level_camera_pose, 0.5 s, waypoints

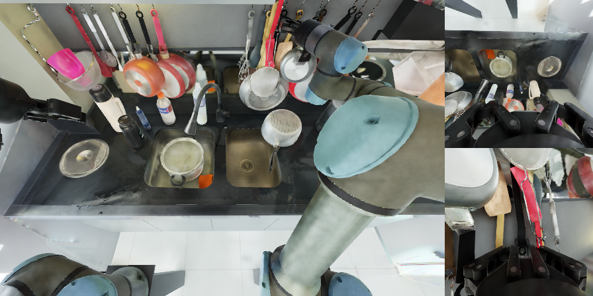R 227 275 735, -37 8 92, -92 -16 -36, 20. L -373 322 294, -1 87 50, -100 0 -2, 87. Camera 758, 1 83 55, 100 -2 0
R557569434463508592408484464020 L407580324499587550400500498087

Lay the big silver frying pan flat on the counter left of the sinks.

R557567433463507592408485464000
